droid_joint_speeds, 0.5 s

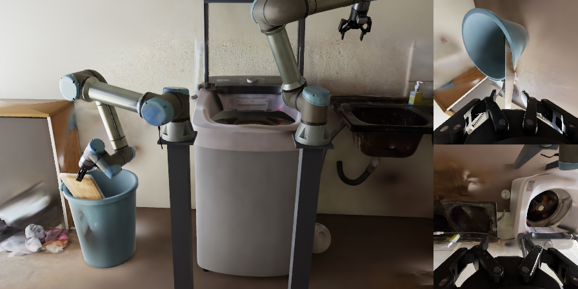R joints 25 -115 104 -92 -65 -62, 374 -522 417, 46 2 -89, -2 100 1, 88. L joints 164 -9 116 -241 -107 -29, 97 847 -249, 45 55 -71, -86 5 -51, 65. Camera -1602 1 600, 93 7 -36, 8 -100 0

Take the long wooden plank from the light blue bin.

[0.00, 0.00, 0.00, 0.00, 0.00, 0.00, 0.00, -0.06, 0.12, -0.11, -0.04, 0.04, -0.05, 0.42]
